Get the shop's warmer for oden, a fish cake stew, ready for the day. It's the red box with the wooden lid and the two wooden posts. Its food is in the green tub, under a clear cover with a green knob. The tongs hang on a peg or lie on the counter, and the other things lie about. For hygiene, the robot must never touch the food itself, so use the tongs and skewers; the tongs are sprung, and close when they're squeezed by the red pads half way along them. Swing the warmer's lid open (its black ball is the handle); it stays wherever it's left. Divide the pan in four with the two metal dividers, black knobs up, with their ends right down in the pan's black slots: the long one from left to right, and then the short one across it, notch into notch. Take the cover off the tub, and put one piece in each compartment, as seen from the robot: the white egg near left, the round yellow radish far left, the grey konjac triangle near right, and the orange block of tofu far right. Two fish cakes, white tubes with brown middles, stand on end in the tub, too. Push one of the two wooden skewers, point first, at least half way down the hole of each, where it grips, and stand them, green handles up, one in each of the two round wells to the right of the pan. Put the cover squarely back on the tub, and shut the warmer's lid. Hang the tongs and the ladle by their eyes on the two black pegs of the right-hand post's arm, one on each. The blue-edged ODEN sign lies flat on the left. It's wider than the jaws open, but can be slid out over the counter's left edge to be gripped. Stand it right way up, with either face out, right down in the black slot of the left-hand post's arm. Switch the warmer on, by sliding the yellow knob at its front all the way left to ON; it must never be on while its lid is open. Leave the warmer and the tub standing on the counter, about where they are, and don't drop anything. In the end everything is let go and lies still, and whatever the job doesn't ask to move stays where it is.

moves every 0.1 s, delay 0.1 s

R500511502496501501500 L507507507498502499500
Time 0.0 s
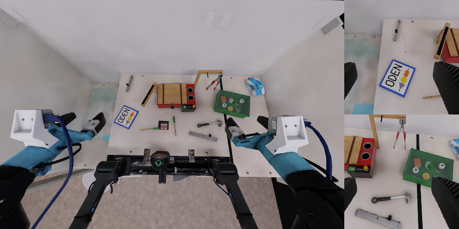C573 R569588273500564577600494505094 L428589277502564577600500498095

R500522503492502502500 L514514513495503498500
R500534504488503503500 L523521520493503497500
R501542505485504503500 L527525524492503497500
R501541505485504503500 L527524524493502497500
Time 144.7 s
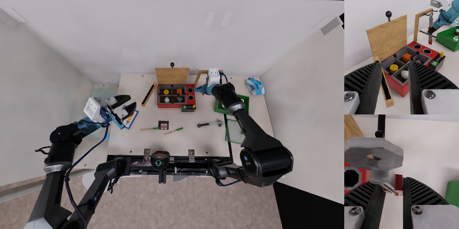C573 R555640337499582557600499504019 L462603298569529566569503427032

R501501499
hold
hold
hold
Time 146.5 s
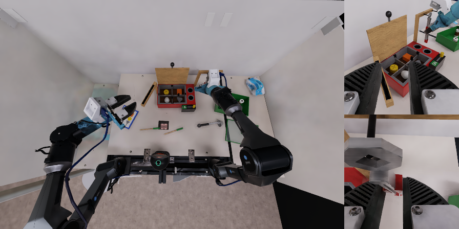C573 R556641343500572569600498502019 L462603298569529566569503427032

R496499507507499500490
R496499508506499501490
R495499508505498501490
R496499509503498500490
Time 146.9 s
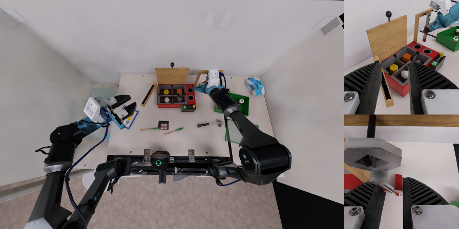C573 R556641345500569573600499502019 L462603298569529566569503427032

R497499509
R498498508
R499499507
R499502506
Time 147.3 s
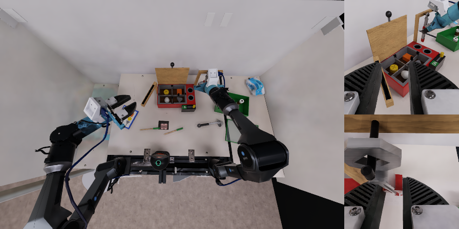C573 R555642347500568573600498502019 L462603298569529566569503427032

R499502505
R498500504
R498498503
R498498502
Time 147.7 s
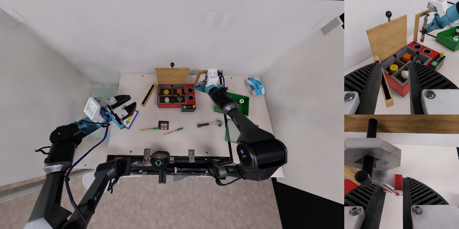C573 R555643347500568573600498503019 L462603298569529566569503427032

R498498502
R498498502
R498498502
R498499501
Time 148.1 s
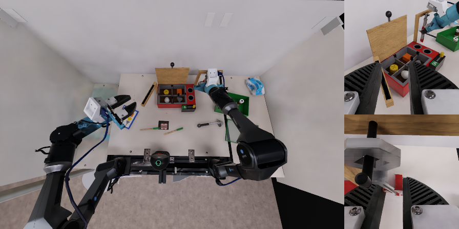C573 R555643348499568574600498503019 L462603298569529566569503427032

hold
hold
hold
hold
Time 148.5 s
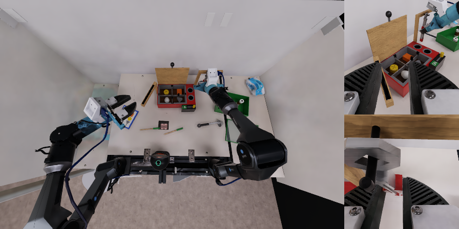C573 R555642348499567574600498503019 L462603298569529566569503427032

R500500499499500500540
R500500499499500500540
R500500500500500501528
R500500500500501501508
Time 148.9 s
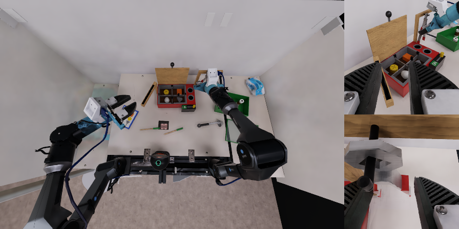C573 R556643348500568574600497503056 L462603298569529566569503427032

hold
R498500500
R498499500
R498492492
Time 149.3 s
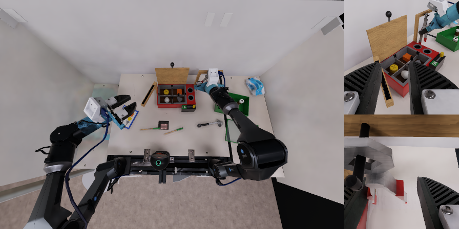C573 R556643348500568574600498502057 L462603298569529566569503427032

R497485483
R497479475500499499500
R501477471
R503487470495503501500
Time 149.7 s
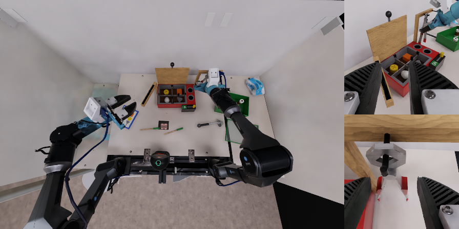C573 R554637345498566575600499504057 L462603298569529566569503427032

R504496471492506504500
R501506467488510508500
R498511462486512511500
R495514458484513513500
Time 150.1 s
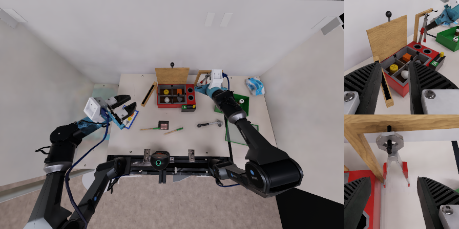C573 R553633336498571570600506496057 L462603298569529566569503427032

R494516457483514515500
R493517456482513515500
R491517456481513515500
R490517456481512515500
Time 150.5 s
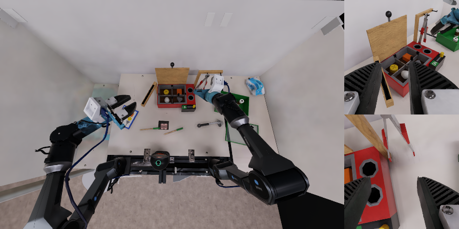C573 R550637324495581559595522479057 L462603298569529566569503427032

R489516456481512515500
R488516456481512514472
R488516456480512514472
R487515457480512514483
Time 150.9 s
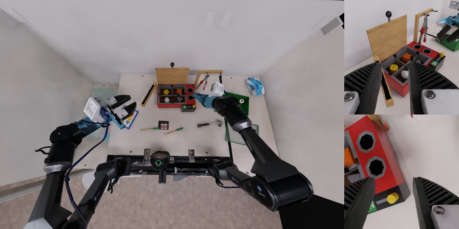C573 R546640313488588545587532461032 L462603298569529566569503427032

R487515458480512514500
R486515459480512513500
R486515460479512513500
R486515462479512513500
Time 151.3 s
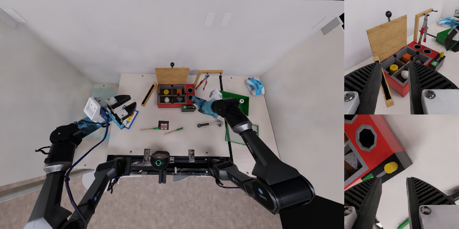C573 R540644303479593530575535445030 L462603298569529566569503427032

R485516463478512512500
R485517464478512512500
R484519465477512512500
R484520466476512511500
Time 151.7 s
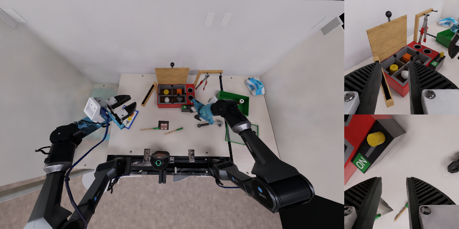C573 R535647294469594517562533429030 L462603298569529566569503427032

R483519466476512511500
R483518467476512511500
R484516468476511510500
R489512475482508507500
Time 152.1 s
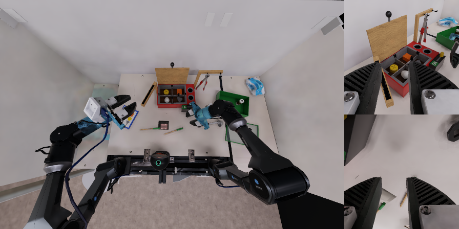C573 R530652289460592504550525417030 L462603298569529566569503427032

R490510477483507507500
R491509479484507506500
R490509478484507506500
R492508480486505505500
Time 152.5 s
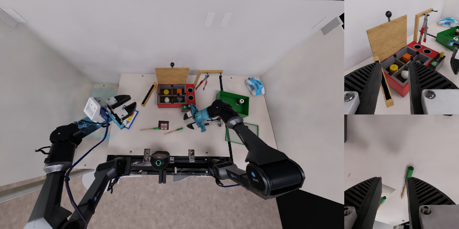C573 R526655284454588495540516410030 L462603298569529566569503427032

R494507482487504505500
R495507483488504505500
R495506483488504505500
R494506483487504505500
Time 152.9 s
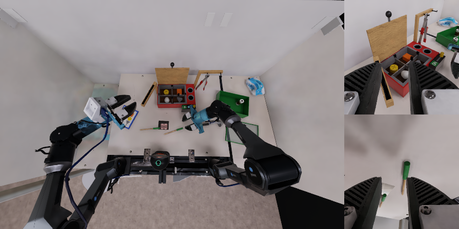C573 R524657282450586491534510406030 L462603298569529566569503427032

R494506484487504505500
R495505485489503504500
R498503486492501502500
R499501487494500502500
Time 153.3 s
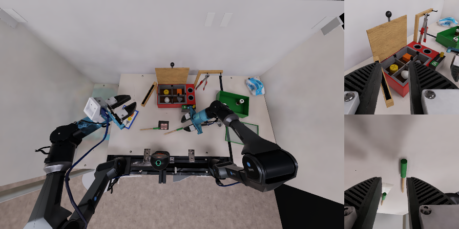C573 R523658281447584487530505405030 L462603298569529566569503427032

R500501488494500502500
R500501488494500501500
R500500489495500501500
R500500490496499501500
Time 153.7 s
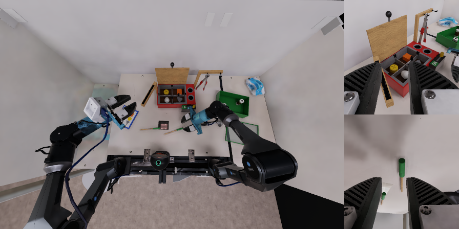C573 R523659280446583486530504405030 L462603298569529566569503427032

R500500494497499501500
R500500497
hold
hold
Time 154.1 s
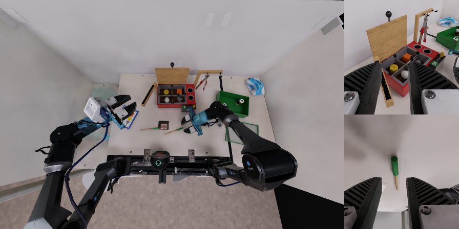C573 R523659278446582483530500405030 L462603298569529566569503427032

hold
R495506499
R491512498
R492512498
R492513499
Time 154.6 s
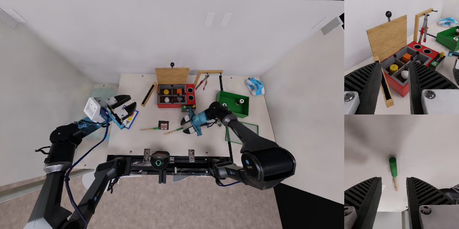C573 R521661277445582482530499405030 L462603298569529566569503427032

R492512501
R492513501
R493511501
R494509501
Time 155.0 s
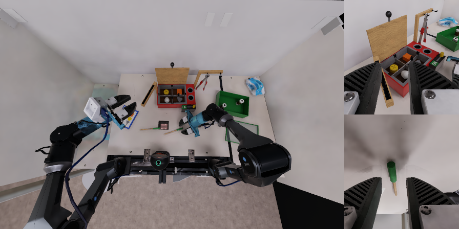C573 R519664276445582482530499405030 L462603298569529566569503427032

R494509501
R494509501
R494509501
R496508501
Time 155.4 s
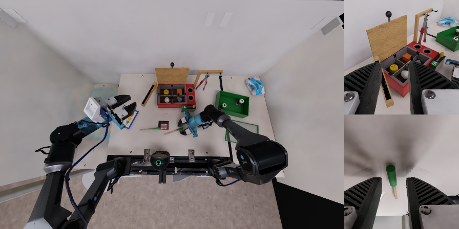C573 R517667276445582482530499405030 L462603298569529566569503427032

R497505502
R499504502
R499502502
R499502502
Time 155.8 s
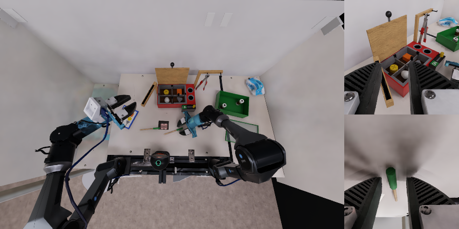C573 R517667276445582482530499405030 L462603298569529566569503427032

R499502502
R499502502
R500502501502500500471
R500501501501500500471
R500501500501500500484
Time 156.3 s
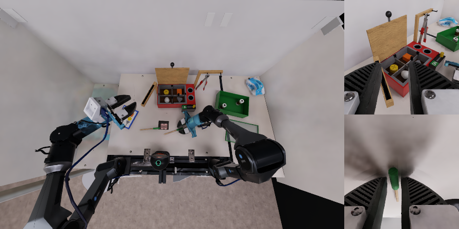C573 R516668276445582484530501405009 L462603298569529566569503427032

R501501499500500500492
R501501499500500500492
R501501499500500500492
hold
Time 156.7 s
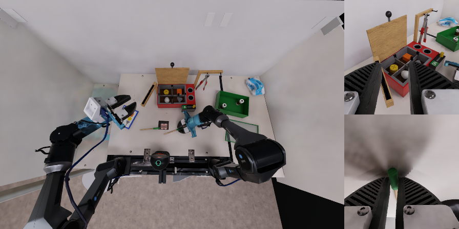C573 R516668276445582484530501405009 L462603298569529566569503427032

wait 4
R501492500
R501484500
R509478504505497499492
R515474507510494499492
R525473514515492498492
